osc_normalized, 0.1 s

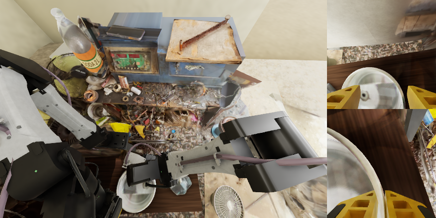R -108 120 13, -4 52 -85, 97 -19 -16, 6. L -233 175 166, -56 -8 -82, 4 99 -12, 48. Camera -81 -2 586, 43 7 -90, 8 -100 -4

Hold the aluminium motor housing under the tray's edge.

[-0.001, 0.002, 0.004, 0.000, 0.000, 0.000, 1.00, 0.000, 0.000, 0.000, 0.000, 0.000, 0.000, -0.01]
